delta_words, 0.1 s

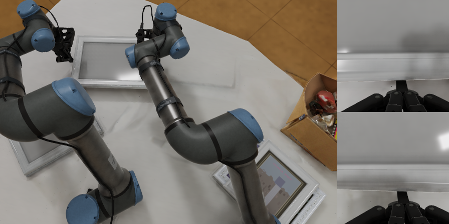R -60 1064 596, -18 98 -10, 3 11 99, 0. L -449 1065 605, 17 98 -11, -3 -11 -99, 1. Camera 1148, 0 95 31, 100 0 0

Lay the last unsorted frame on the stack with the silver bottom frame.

R left 13 up 6 near 6 ccw 2 L left 4 up 4 near 14 ccw 1 close 1
